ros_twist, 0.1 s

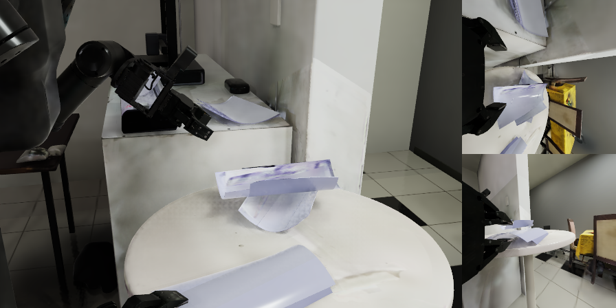R 205 -243 43, 83 55 -10, -11 -1 -99, 31. L 358 221 150, 80 -13 -58, -16 -99 1, 107. Camera 164 -751 462, 22 91 -35, 97 -23 0

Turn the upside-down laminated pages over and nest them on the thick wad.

right_twist: {linear: {x: 0.067, y: 0.041, z: 0.001}, angular: {x: -0.01, y: 0.02, z: 0.02}}
right_gripper: {position: 0.027}
left_twist: {linear: {x: 0.000, y: 0.000, z: 0.000}, angular: {x: 0.00, y: 0.00, z: 0.00}}
left_gripper: {position: 0.107}
